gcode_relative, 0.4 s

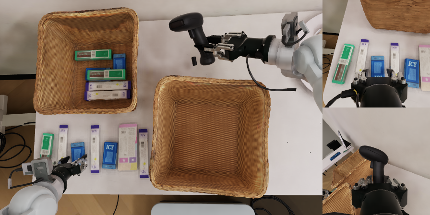R 721 10 181, 29 87 -40, 71 -48 -52, 35. L 407 418 18, 35 5 -94, 12 -99 -1, 59. Camera 433 45 905, 15 10 -98, 0 -99 -10

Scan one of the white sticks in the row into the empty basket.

T1 G91 G1 X0.0 Y0.0 Z0.0 A0.0 B0.0 C0.0 S0.0
T2 G91 G1 X-0.4 Y-0.2 Z-2.2 A-0.2 B0.1 C-0.1 S50.0
